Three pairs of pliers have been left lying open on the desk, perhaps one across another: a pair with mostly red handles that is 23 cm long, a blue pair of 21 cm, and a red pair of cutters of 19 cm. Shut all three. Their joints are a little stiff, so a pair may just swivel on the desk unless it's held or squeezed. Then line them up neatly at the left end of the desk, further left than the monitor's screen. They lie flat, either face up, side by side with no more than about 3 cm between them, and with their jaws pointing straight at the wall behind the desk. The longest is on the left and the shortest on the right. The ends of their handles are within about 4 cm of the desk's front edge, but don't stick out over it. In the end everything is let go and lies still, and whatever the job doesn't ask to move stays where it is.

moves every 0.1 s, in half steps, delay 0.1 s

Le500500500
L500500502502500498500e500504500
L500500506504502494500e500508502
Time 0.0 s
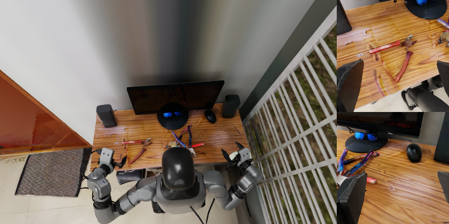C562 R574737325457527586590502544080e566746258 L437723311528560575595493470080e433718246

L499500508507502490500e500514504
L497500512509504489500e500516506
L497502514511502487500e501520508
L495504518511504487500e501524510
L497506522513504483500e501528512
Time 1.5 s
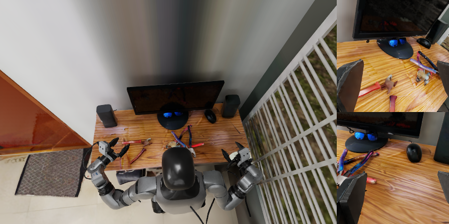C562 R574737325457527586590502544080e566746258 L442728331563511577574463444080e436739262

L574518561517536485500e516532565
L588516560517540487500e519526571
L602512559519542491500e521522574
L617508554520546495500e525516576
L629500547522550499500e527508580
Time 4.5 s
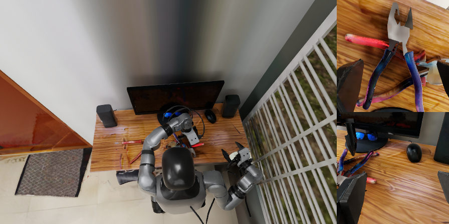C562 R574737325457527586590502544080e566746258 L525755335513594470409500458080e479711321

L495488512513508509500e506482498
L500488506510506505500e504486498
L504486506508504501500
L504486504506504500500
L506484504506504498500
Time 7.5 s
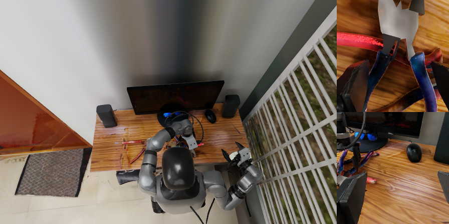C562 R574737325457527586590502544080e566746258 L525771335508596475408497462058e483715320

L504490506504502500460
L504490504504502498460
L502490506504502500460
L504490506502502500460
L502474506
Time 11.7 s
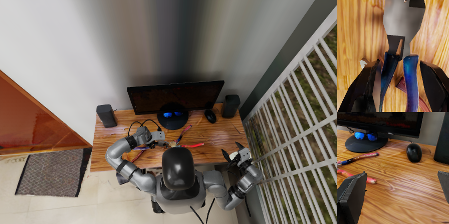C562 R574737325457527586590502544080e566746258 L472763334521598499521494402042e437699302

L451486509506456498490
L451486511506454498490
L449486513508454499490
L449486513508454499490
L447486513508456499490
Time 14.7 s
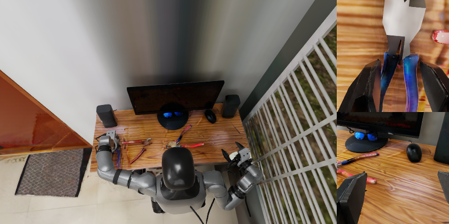C562 R574737325457527586590502544080e566746258 L417774331498598518599499513041e430705289

L503498512
L501492512
L501492512
L501492512
L501492512
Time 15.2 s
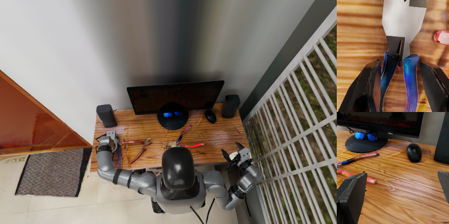C562 R574737325457527586590502544080e566746258 L417775331499598518599499513041e430705289

L501492512
L501492512
L501492512
L501492512
L501494510
L501494508
L500494506
L500494506
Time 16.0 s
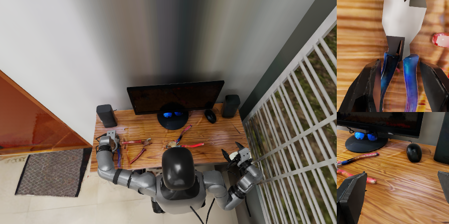C562 R574737325457527586590502544080e566746258 L417775332499598519599499513041e430705289

L502494506
L502494506
L502494504
L502494504
L502494506
L502494506
L500494506
L502494504
L499494510
L499494516
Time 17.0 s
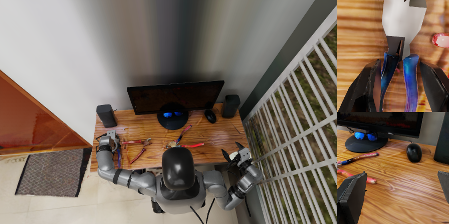C562 R574737325457527586590502544080e566746258 L418775332499598519599499513041e430705290

L499492514504500500517
L497492508502500500517
L498494504502500500515
L498496502
hold
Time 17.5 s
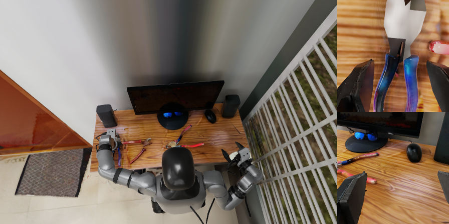C562 R574737325457527586590502544080e566746258 L417774334499598521599498514056e430705291

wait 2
L500482500
L500466500
L506442500500506500500
L512428499500510500500
L532442500504524502500
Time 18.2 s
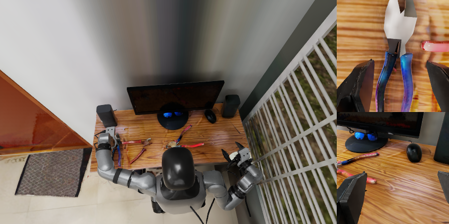C562 R574737325457527586590502544080e566746258 L418767335499598522599498512056e430703290

L548464499504534502500
L562484504506542500500
L565490510510546501500
L563496514512546501500
L565496516512546499500
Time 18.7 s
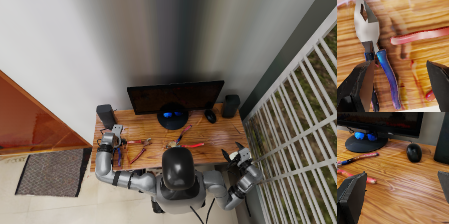C562 R574737325457527586590502544080e566746258 L429761336505597525599498486056e430700286

L565496516512546499500
L565494516512546497500
L565494516512546497500
L565494516512546497500
L569496517512546497500
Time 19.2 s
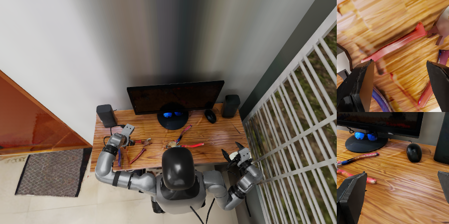C562 R574737325457527586590502544080e566746258 L443760339518594528588498452056e430700286

L567496516512546495500
L567498514510546495500
L565500512510546495500
L564506508508544495500
L556506508506538494500
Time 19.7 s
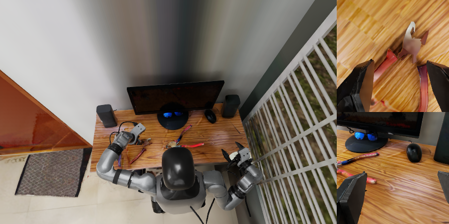C562 R574737325457527586590502544080e566746258 L456760342530591528570498429056e430700289

L546506507504532494500
L534508506504524496500
L526512506504518496500
L522512503504516496500
L520508503502514498500
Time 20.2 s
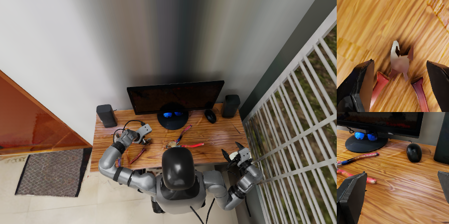C562 R574737325457527586590502544080e566746258 L465762343539589523554498416056e431702293

L516506503502512498500
L516506503502510498500
L514506503502508498500
L516508503502510498500
L512506501502508498500
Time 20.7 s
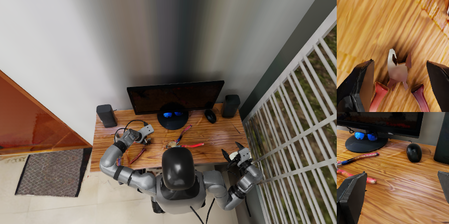C562 R574737325457527586590502544080e566746258 L468764344542588521548498412056e432703294

L508502501
L504500500
hold
hold
L502514500
L502528500
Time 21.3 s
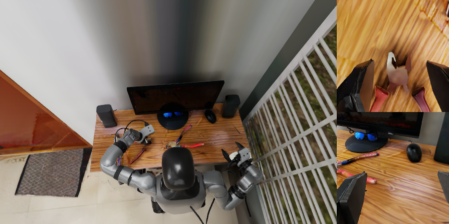C562 R574737325457527586590502544080e566746258 L468765344543588521547498412056e432704295

L502536502
L504534504
L504528504502502498496
L502524502
L502518502502500500494
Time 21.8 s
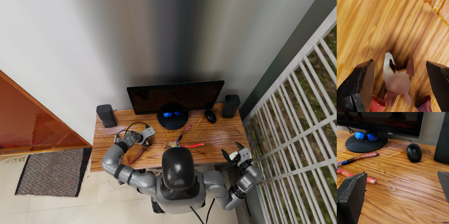C562 R574737325457527586590502544080e566746258 L469772343543588520546497411055e433707297

L502514502
L506508500502502500481
L506504502502502500483
L510500505502502500478
L514500505500500500486
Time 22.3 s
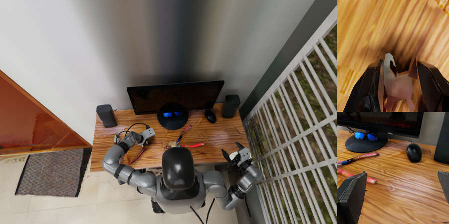C562 R574737325457527586590502544080e566746258 L469774344543588521546498411035e433708297

L510500503500500500483
L504498502500498500490
L502496500500500498494
L502498500500500498495
L502498500500500498495
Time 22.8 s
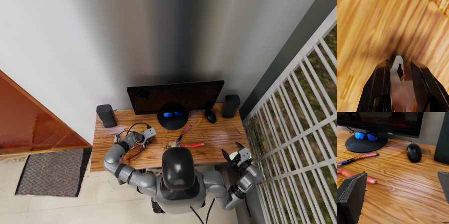C562 R574737325457527586590502544080e566746258 L470774344543588521545499411021e433708298

L502498502500498498495
L502498500500498498516
L502498500500500500516
L504498498500500498512
L504498498
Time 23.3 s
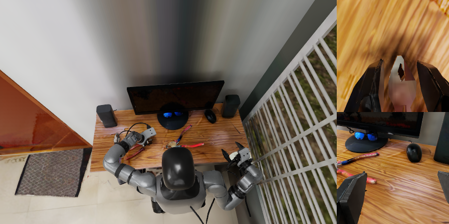C562 R574737325457527586590502544080e566746258 L470775344542588521546499411036e433708298

L504496500
L504496500
L504496500
L494494494503498492540
L487494487505496488540
L485492485507494486529
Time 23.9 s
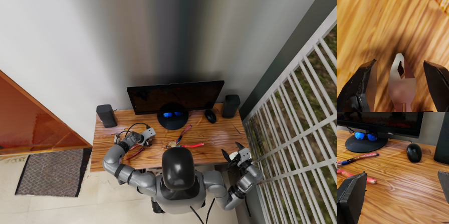C562 R574737325457527586590502544080e566746258 L467774344544587523548499412069e433708296

L499492490505498490510
L501492492505500490500
L498494494505500492500
L495496492505498492500
L497496492505498492500
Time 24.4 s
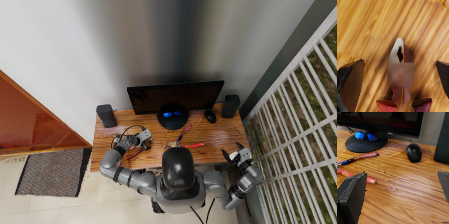C562 R574737325457527586590502544080e566746258 L466773342548583527550499413078e430708292

L495496490505498492500
L495496490503500492500
L499496492502500494500
L500498496
hold
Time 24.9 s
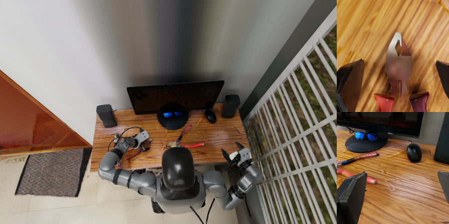C562 R574737325457527586590502544080e566746258 L464773341551581529551499414078e429707289

hold
L502500496
L500500496
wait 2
L483502485502498494500
L464504474505498488500
L458502473507498486500
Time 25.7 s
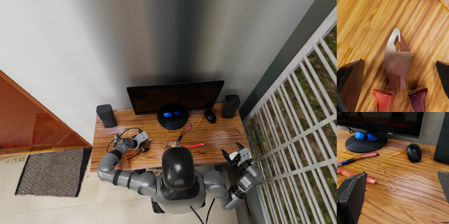C562 R574737325457527586590502544080e566746258 L462773339552580530551499414078e429707288

L463498480509498489500
L471498484509498491500
L475500486507498492500
L486500493504500496460
L492498497502498498460
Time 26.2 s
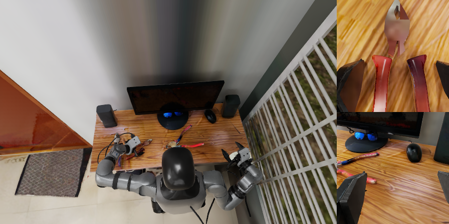C562 R574737325457527586590502544080e566746258 L455774335557574535552499415072e428707282

L496500498500498500460
L498500498498498500460
L498500498498500500460
L498500498498498500460
L498484500
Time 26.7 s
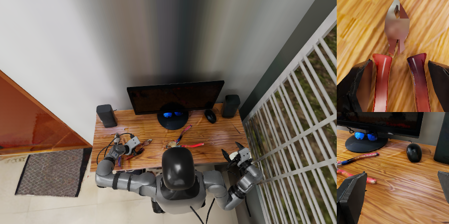C562 R574737325457527586590502544080e566746258 L455773335558574535552499415060e428707282

L498470498
L498446500
L504428504
L506444506
L508472505
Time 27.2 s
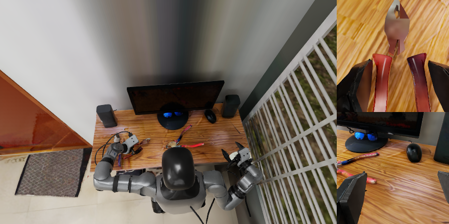C562 R574737325457527586590502544080e566746258 L453764334556575535553500415060e428703278

L508490505
L504490506
L504490506
L506490506
L506490506
L504490506
L504490506
L503490508
L503490508
L504490506
L504490506
L495490508504484496490
L486490507504468496490
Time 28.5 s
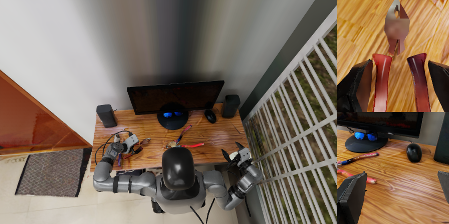C562 R574737325457527586590502544080e566746258 L454764334556575535554499416060e428702276

L480492505502456496490
L480496501498454496490
L480498501498454496490
L480498499498454496490
L480498499500454496490
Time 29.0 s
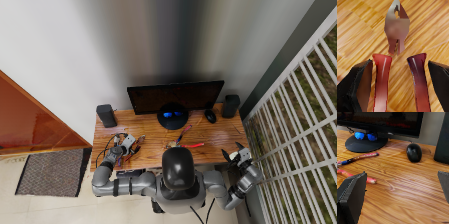C562 R574737325457527586590502544080e566746258 L449763334543575550576500435060e428700272

L478500499500452496490
L478500499500452494490
L478500499498452494490
L478500497498454496490
L476500496498454496490
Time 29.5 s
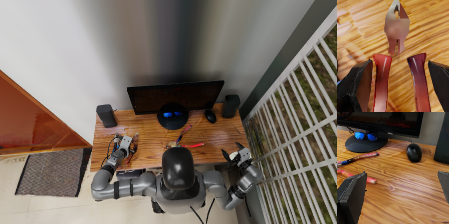C562 R574737325457527586590502544080e566746258 L443763334524574562593500464060e429698268

L476500498500454496490
L476498498500454496490
L478512499502456496490
L480522501502458498490
L488522501502472498490
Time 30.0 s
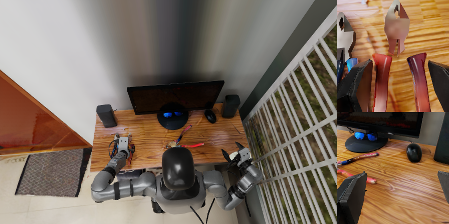C562 R574737325457527586590502544080e566746258 L438764333503574567600500496060e429698268

L494522498500486498490
L496522498500494498490
L500524500
L498520502
L498514502
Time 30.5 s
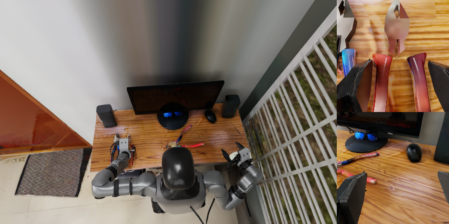C562 R574737325457527586590502544080e566746258 L437770333498575566600498505060e428700271

L498512500
L498512500
L500512500
L500512500
L500508500
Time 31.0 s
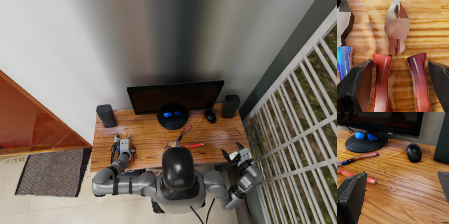C562 R574737325457527586590502544080e566746258 L437772333498575567600498505060e428701273

L500506500
hold
hold
hold
hold
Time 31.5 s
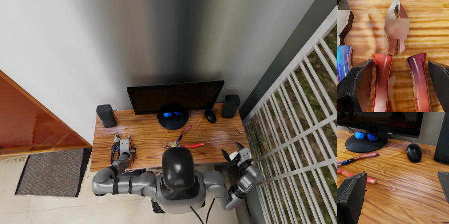C562 R574737325457527586590502544080e566746258 L437773333498574567600498505060e428702274

L500500500500500500514
L500500500500500500512
L500500500500500500510
hold
hold
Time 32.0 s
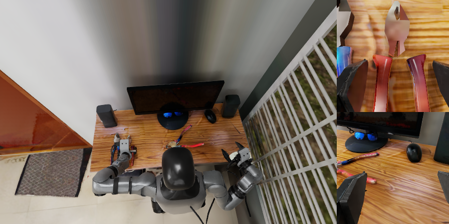C562 R574737325457527586590502544080e566746258 L437773334498574567600498505070e428702273

hold
L500486498
L500468498
L514446499496506500500
L530436498494514498500
L552454497488528497509
L566474498484538497509
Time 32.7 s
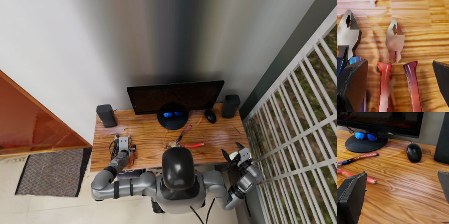C562 R574737325457527586590502544080e566746258 L438763334499574567600500501072e429699269

L576492501482544499506
L574498501484544501500
L574500501484542503500
L570500503486542503500
L570498503486542505500
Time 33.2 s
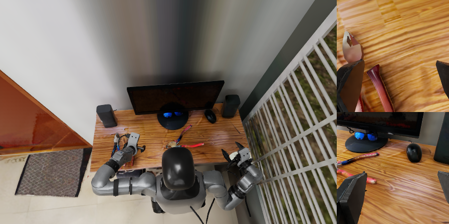C562 R574737325457527586590502544080e566746258 L454762335519581555595499469078e428699274

L568500502486542505500
L566498502488542507500
L566498502488542507500
L566498502488540507500
L566498504487540509500
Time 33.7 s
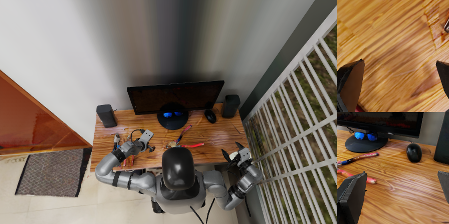C562 R574737325457527586590502544080e566746258 L470762336531587538580498440078e430702287

L566496504489540511500
L566496506489540511500
L568496506489538513500
L566496508489536517500
L568496508489534521500
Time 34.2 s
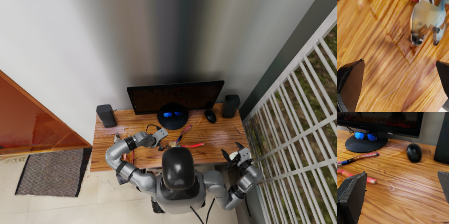C562 R574737325457527586590502544080e566746258 L486762336533592520556498417078e439702304

L568498506488532523500
L566496508486526529500
L563496510486518533500
L537494510490508523500
L525496510490494525500
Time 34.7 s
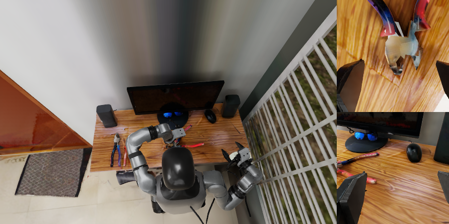C562 R574737325457527586590502544080e566746258 L504763337517599502534496406078e464699318

L523494512490488531500
L538496506488486537500
L526498506486482533500
L513498513492482528500
L501500518499486520500
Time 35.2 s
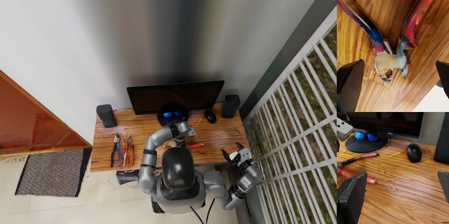C562 R574737325457527586590502544080e566746258 L512764336494600493540496408078e486699319

L497502518501488514500
L495504516501492510500
L497504514501494510500
L497504514501494508500e533506484
L497506514503494510500
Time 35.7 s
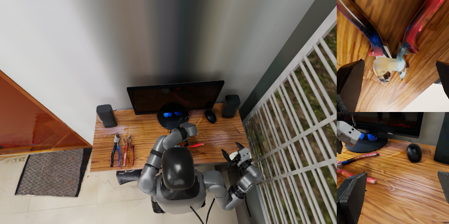C562 R574737325457527586590502544080e566746258 L513767337487599489544496410078e495702315

L497504514503494508500
L497498514504494504500
L493494518506496504500
L491494515506498504500
L491494513506498504500
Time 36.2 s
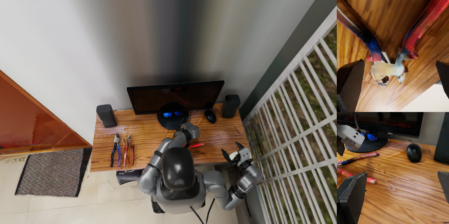C562 R574737325457527586590502544080e566746258 L513768337485598488545496411078e500704313

L491494513506498502500
L491494513506498502500
L493494512
L493494510
L493494510
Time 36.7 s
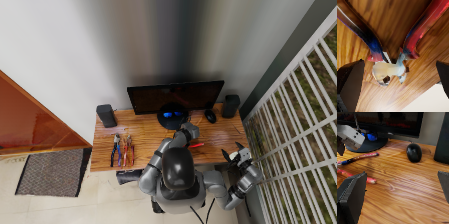C562 R574737325457527586590502544080e566746258 L513768337485598488545496411078e500704313

L493494510
L495494510
L495494510
L493494512
L493494512506498502500
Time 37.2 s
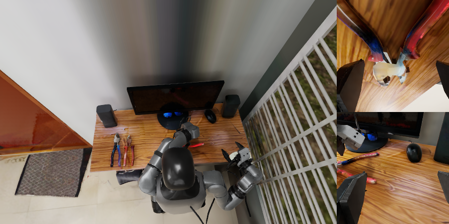C562 R574737325457527586590502544080e566746258 L513768337485598488545496411078e500704313

L493494512506498502500
L493494510
L493494508
L493494508
L495492508
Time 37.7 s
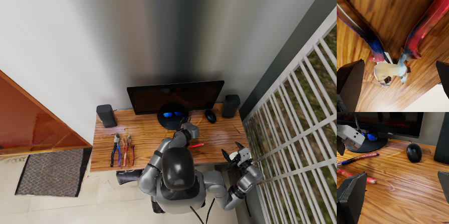C562 R574737325457527586590502544080e566746258 L513768338485598489544497410078e499704313

L495492508
L493498512504496502500
L493502514504494502500
L493504516506494504500
L491504521508496505500
